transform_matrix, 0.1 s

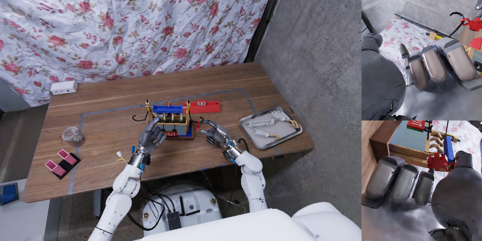R 472 -140 142, 22 95 21, -89 11 44, 53, tips -51 -124 239, -51 -189 243, -20 -140 138, -1 -142 133, 16 -150 128. L 461 43 290, 9 -74 67, 71 -43 -56, 31, tips -86 141 213, -85 185 218, -43 153 124, -25 150 119, -9 162 112. Camera 41 38 878, 56 -10 -83, -18 -98 0
right matrix: -0.399 -0.889 0.225 0.472 0.283 0.114 0.952 -0.140 -0.872 0.443 0.206 0.142; gripper: 0.053; thumb: -0.051 -0.124 0.239; index: -0.051 -0.189 0.243; middle: -0.020 -0.140 0.138; ring: -0.001 -0.142 0.133; little: 0.016 -0.150 0.128
left matrix: -0.703 0.706 0.087 0.461 -0.523 -0.430 -0.736 0.043 -0.482 -0.563 0.671 0.290; gripper: 0.031; thumb: -0.086 0.141 0.213; index: -0.085 0.185 0.218; middle: -0.043 0.153 0.124; ring: -0.025 0.150 0.119; little: -0.009 0.162 0.112

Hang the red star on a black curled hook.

right matrix: -0.394 -0.891 0.225 0.473 0.282 0.116 0.952 -0.141 -0.875 0.439 0.206 0.144; gripper: 0.056; index: -0.051 -0.188 0.243; ring: -0.001 -0.141 0.133
left matrix: -0.704 0.705 0.087 0.461 -0.522 -0.430 -0.737 0.043 -0.482 -0.564 0.671 0.290; gripper: 0.033; thumb: -0.085 0.142 0.213; index: -0.084 0.185 0.218
